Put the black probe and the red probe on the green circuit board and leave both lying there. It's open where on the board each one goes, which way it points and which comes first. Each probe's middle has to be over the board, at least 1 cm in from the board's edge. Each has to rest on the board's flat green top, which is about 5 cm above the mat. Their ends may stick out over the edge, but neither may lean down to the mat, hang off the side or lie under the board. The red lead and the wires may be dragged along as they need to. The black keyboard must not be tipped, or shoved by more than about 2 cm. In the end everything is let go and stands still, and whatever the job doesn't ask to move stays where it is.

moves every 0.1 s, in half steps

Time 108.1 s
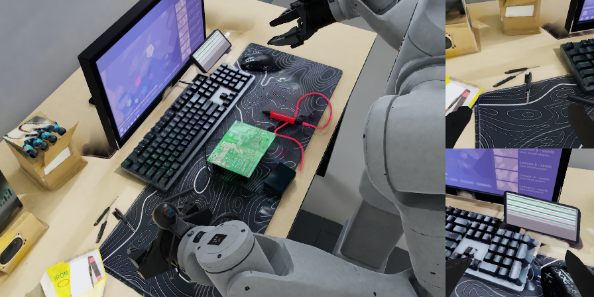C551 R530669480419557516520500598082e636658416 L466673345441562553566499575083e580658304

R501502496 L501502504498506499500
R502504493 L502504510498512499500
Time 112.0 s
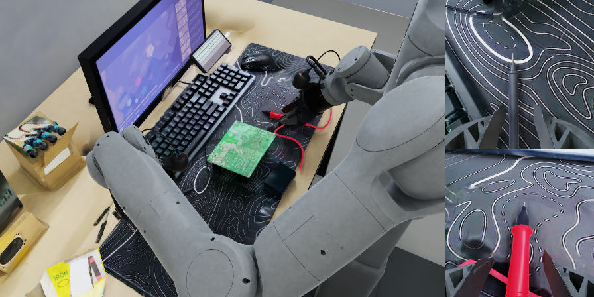C551 R538708444444579525541501591046e639644381 L475707386526592530546516413028e504632303

R491512504 L508520506
R493508504 L508514506e493494506
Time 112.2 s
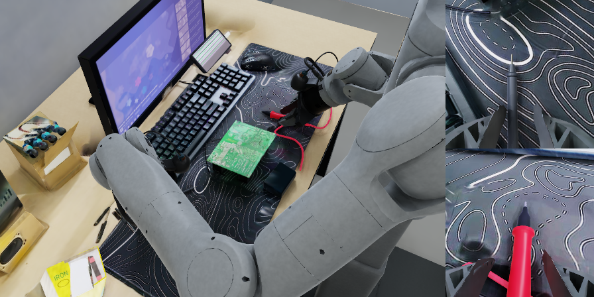C551 R538709445444579525541501591046e638645381 L476709387526592530546516413028e504632304

R495504503 L505508503e492490502
L500504498
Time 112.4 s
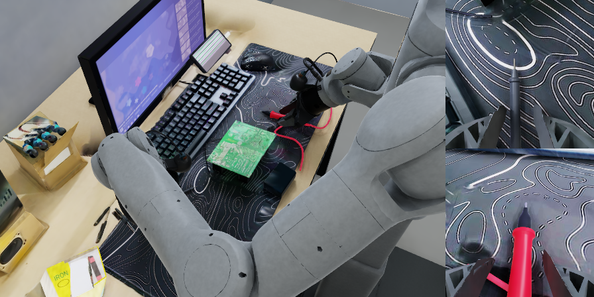C551 R537709445444579525541501591046e638646381 L476709388526592531546516413028e503631304

R499500502500500500460 L499502496500500498472
R499498502500500500460 L499502496500500498472
